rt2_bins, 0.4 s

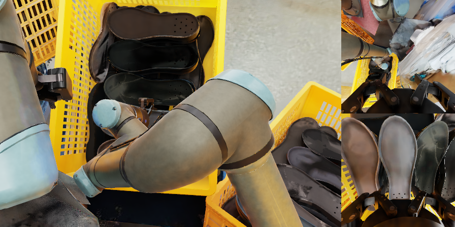R 670 -32 456, 49 -38 -79, 79 -18 58, 88. L 276 163 1034, 43 18 -88, -10 98 15, 88. Camera -107 -24 1457, 63 -5 -78, -8 -100 0

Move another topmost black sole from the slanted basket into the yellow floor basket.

0 134 125 120 128 128 128 0 128 128 128 128 128 128 0
